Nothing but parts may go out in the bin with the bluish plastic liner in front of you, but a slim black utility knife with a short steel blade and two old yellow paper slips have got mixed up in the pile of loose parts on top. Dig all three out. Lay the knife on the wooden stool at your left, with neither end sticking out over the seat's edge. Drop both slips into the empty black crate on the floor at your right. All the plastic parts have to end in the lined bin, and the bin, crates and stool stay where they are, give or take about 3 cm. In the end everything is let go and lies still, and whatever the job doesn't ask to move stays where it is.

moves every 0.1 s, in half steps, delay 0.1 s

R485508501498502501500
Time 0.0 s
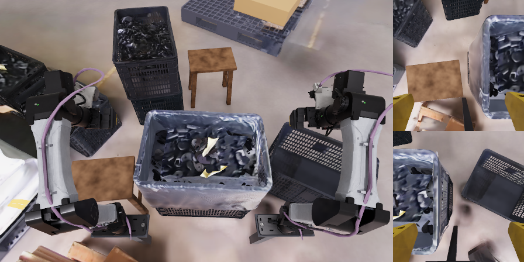C558 R597652359499590543600499503094 L420653358504588547600497497094

R468516501496504501500
R441532503491510504493
R425538505491516504493
R405550508488524502488
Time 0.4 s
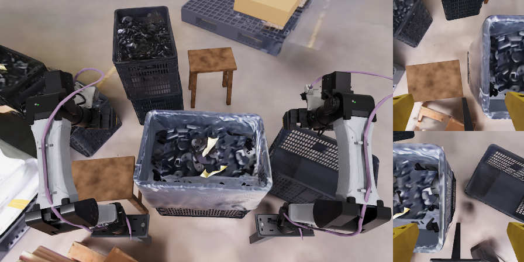C558 R589656359497592539600501504090 L420653358504588547600497497094

R395558510486530503491
R385568513484536504487
R382572517482542504491
R380574516482544504488
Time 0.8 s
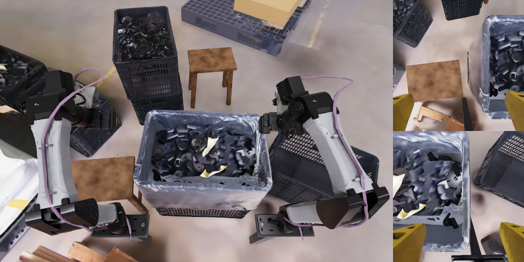C558 R569666359498596529600502499074 L420653358504588547600497497094

R378572516484544504492
R377568514484544504488
R374564518487542505491
R370558519488542507487
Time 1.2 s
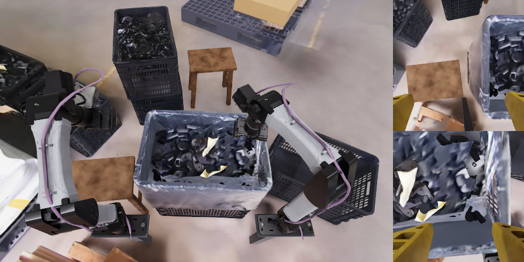C558 R548681360502599516599501484059 L420653358504588547600497497094

R367560516488540507491
R369564511486536508489
R372568506486532508493
R398568502484530508492
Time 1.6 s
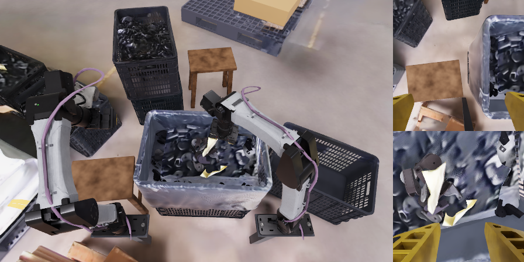C558 R527692363502600509595501469044 L420653358504588547600497497094

R419568501483528506495
R452556497485526506500
R473546497487520505500
R485524493491514504500
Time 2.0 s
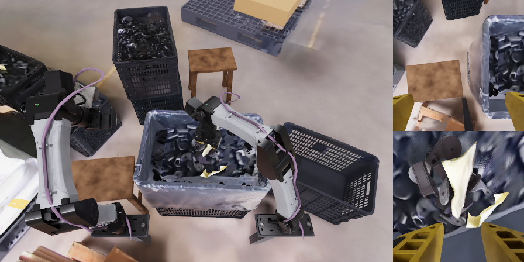C558 R516704364500600501591501458038 L420653358504588547600497497094

R493512492494508502500
R499510492495504498500
R502510493495502498500
R503510492494500496500
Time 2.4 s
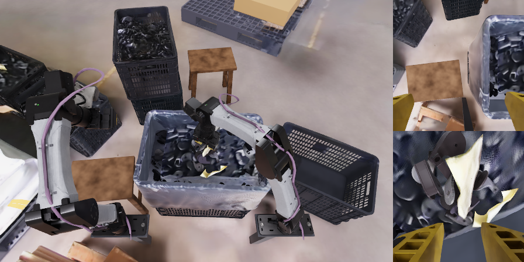C558 R514705365497600501589503454038 L420653358504588547600497497094

R503510492494500496500
R505510492494500496500
R503506492
R504500494
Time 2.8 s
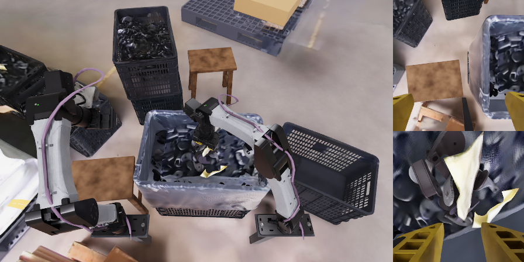C558 R514706364497600499589502454038 L420653358504588547600497497094

R504498494
R503498497
hold
hold
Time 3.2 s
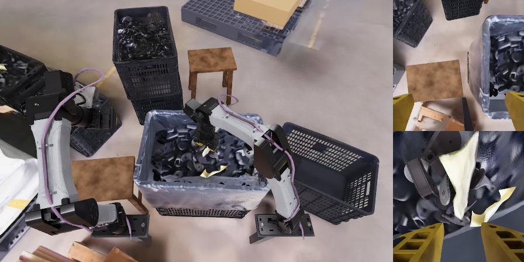C558 R515707364499600498589500454038 L420653358504588547600497497094

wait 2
R505502513506494504500
R513506523511488507500
R524514542518476514511
R535514557527468520511
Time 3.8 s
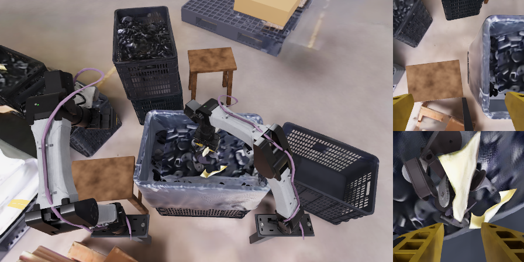C558 R515709364499600497590500456041 L420653358504588547600497497094

R528500564533466524512
R512492566535466525506
R493500554529474521500
R485512540521480516500
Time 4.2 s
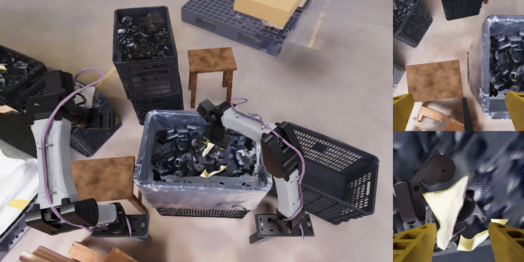C558 R523714370493600504594508467054 L420653358504588547600497497094

R482522532516488513500
R484532525512492510500
R490526519509496507500
R493520515506496504500
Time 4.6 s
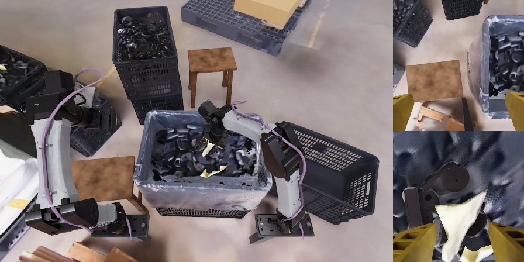C558 R521717373488599509595514473054 L420653358504588547600497497094

R496510512506498504500
R497506510505498502500
R497506510503498503495
R498506507503498503495
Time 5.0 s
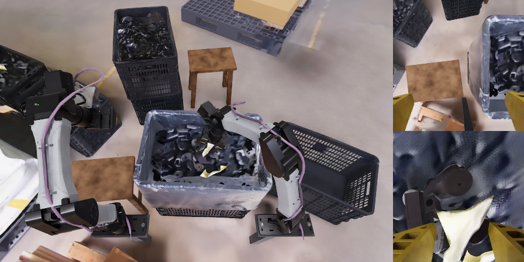C558 R520718374487599510595515474053 L420653358504588547600497497094

R500506506503498501490
R501506504503498501490
R501502502500498500490
R501500502500500500490
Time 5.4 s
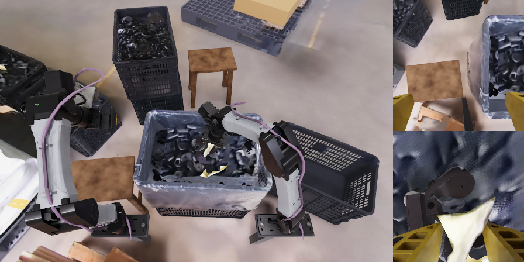C558 R520719374486598511595516475041 L420653358504588547600497497094

R500498500500500500490
R500498500500500500495
R500500500500500500495
R504482500500500500495
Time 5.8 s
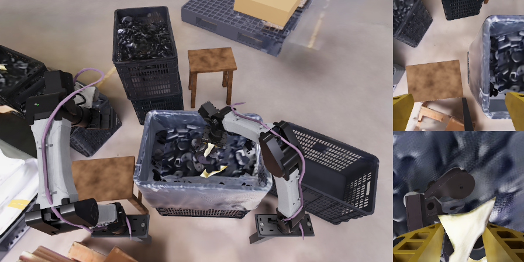C558 R520719374486598511595517475039 L420653358504588547600497497094

R507464502500500500505
R525440503
R538418505
R552406506
